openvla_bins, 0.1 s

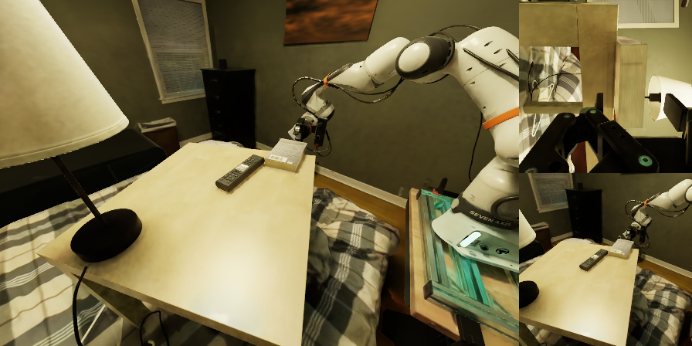R 148 -130 742, -40 53 -75, -3 -83 -56, 66. Camera 336, -4 -82 -57

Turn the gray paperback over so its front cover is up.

125 131 123 128 128 128 188
